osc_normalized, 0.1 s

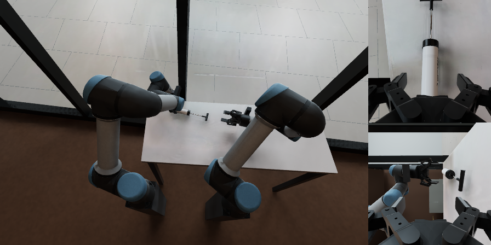R 496 -184 108, 18 98 -1, -1 -1 -100, 85. L 564 112 64, -9 -41 -91, -98 18 1, 85. Camera -130 21 1144, 47 3 -88, 9 -100 1

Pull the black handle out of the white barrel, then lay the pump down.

[0.000, 0.000, 0.000, 0.000, 0.000, 0.000, -1.00, 0.003, 0.026, 0.080, 0.000, 0.000, 0.000, -0.99]
